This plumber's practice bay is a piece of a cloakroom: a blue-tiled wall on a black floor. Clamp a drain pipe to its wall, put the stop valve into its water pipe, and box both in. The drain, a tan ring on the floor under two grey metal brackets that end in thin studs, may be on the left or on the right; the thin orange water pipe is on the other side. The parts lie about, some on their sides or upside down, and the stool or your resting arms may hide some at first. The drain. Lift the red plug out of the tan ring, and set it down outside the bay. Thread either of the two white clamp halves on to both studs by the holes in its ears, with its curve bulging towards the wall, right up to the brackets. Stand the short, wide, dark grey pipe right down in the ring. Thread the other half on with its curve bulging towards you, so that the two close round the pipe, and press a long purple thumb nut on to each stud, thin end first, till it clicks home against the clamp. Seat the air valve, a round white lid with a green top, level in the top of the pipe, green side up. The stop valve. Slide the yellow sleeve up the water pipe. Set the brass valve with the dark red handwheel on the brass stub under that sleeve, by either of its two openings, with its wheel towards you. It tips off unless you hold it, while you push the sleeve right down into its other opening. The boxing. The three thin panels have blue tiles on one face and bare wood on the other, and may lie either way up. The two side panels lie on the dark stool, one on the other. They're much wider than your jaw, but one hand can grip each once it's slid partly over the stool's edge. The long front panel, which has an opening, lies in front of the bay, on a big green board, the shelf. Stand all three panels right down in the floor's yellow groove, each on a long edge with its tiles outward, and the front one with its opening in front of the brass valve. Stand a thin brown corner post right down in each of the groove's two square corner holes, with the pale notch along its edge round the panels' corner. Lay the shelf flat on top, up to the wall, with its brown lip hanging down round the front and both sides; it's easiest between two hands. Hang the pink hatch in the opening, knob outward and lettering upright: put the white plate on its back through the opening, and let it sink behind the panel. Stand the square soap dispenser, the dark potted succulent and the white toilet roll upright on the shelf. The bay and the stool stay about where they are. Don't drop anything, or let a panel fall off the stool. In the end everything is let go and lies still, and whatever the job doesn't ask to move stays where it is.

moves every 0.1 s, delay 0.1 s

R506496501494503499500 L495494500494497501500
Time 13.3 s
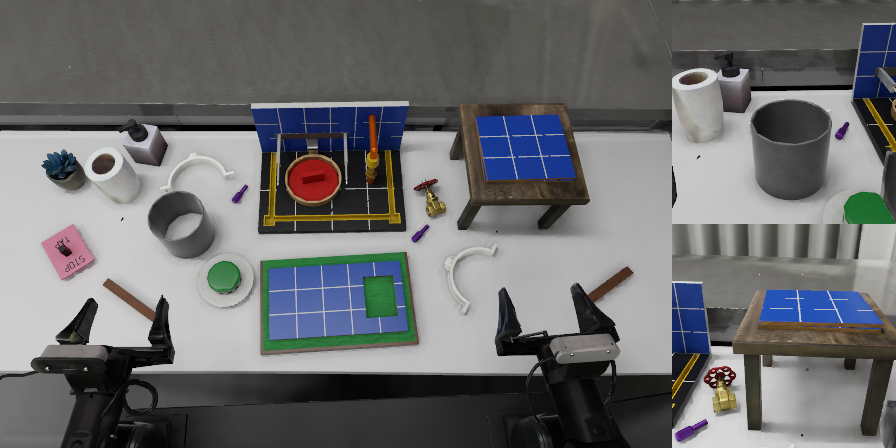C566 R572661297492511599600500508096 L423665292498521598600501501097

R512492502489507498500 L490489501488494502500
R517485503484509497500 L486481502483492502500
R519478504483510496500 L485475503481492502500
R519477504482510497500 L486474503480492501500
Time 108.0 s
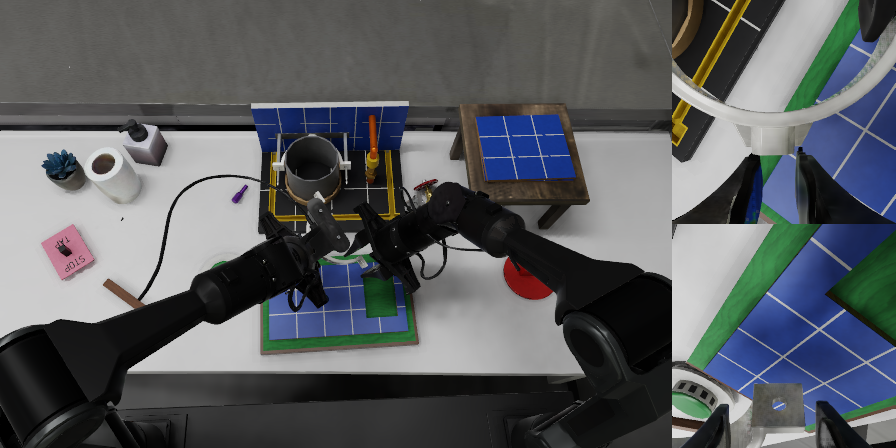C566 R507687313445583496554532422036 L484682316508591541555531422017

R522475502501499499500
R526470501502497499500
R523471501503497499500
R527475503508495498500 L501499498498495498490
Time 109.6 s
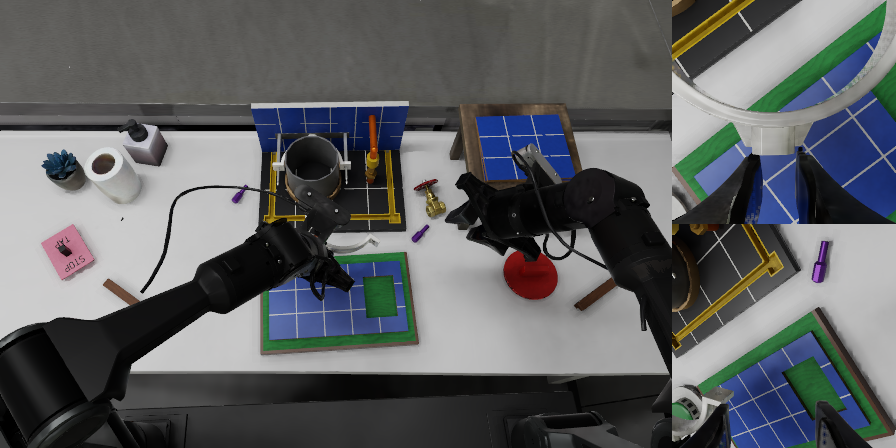C566 R546661319457586529571552453036 L489677314512594532584508447017

R535491496512493488500 L517515484489485501490
R529493497510494489500 L515516485491487502490
R530493496510494487500 L512521488493485504490
R534492494510494485500 L511526491494483506490
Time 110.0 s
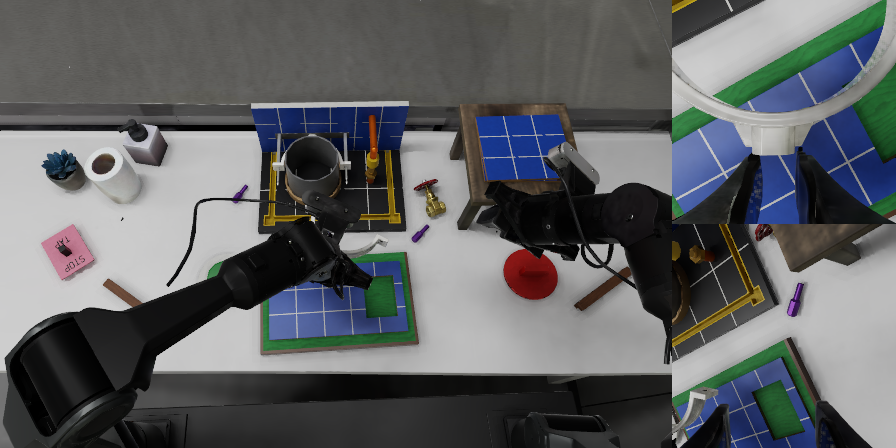C566 R557656318465585538579549464036 L494680311508596525591503459017

R529495496508495488500 L508523493495486506490
R530494494508495486500 L497520508499485504490
R533494492508495484500 L487518522502483501490
R528496494506496486500 L487513522503486500490
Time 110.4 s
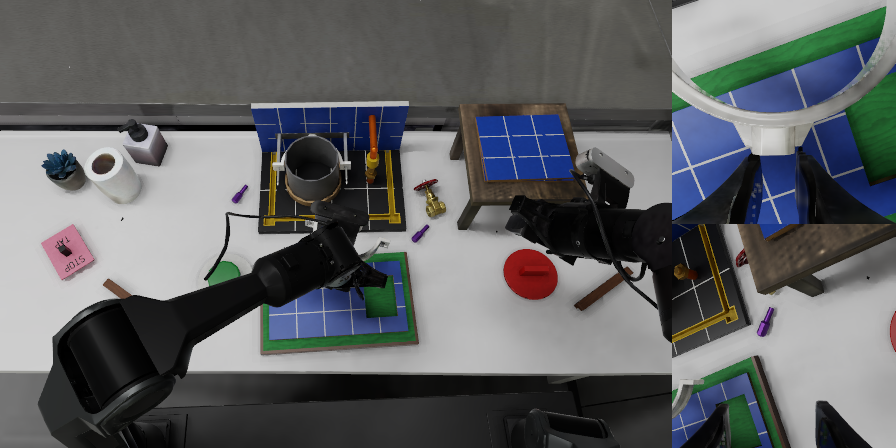C566 R566652314474585546587541473036 L497687311501597522597504475017

R528496493506496486500 L483512528505486498490
R530495492506497485500 L480513530505486497490
R528496493505497485500 L480513528505487497490
R527496492504497485500 L483512531503489498490
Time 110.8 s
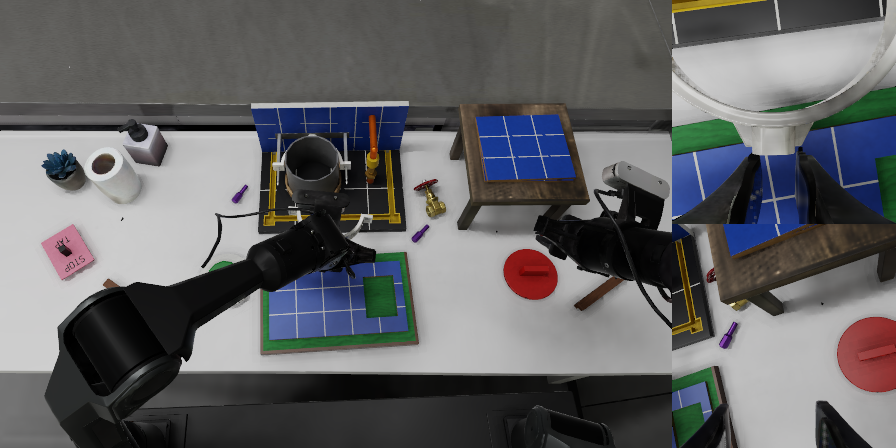C566 R575648310485583553593530480036 L492690321501596528600501491017

R525497493503497485500 L487511531502492499490
R524498494502498486500 L490509530502494500490
R522499496502498488500 L493506527502496500490
R520500497501499489500 L496503516
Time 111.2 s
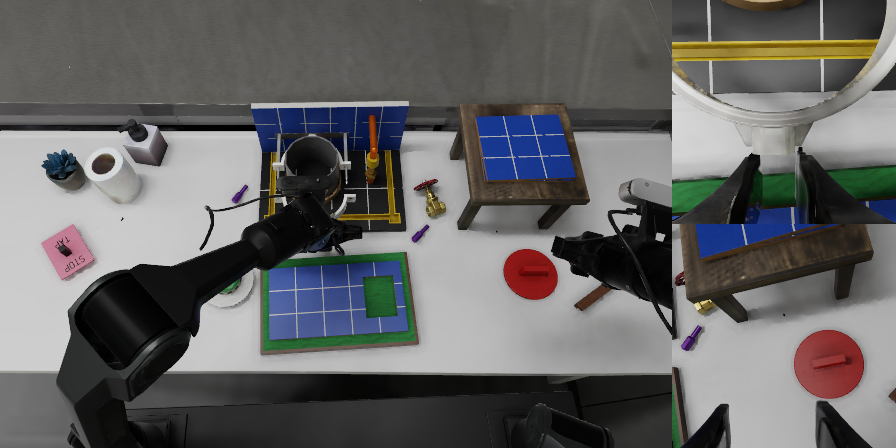C566 R581645305495582557597517484036 L488694330500595530600500501017

R518500498500499490500 L498500508
R517500499500499491500 L499499502
R516501501500500492500 L499498502
R515501502500500493500 L499498501
